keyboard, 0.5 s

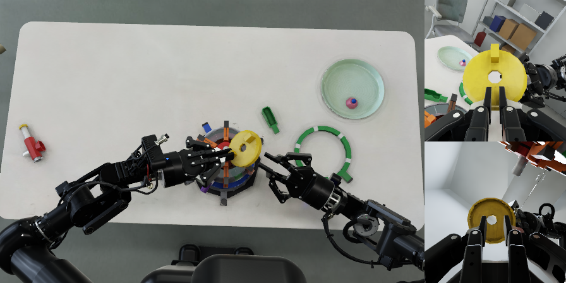R 127 1095 188, -86 -5 50, -47 43 -77, 26. L 36 1065 198, 93 22 28, 35 -46 -82, 11. Camera 1358, 0 98 21, 100 0 0

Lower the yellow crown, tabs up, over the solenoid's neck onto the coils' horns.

R> d17 f50 s17 k18 e4 l1 L> a4 f15 w4 i3 e2 j20 x11
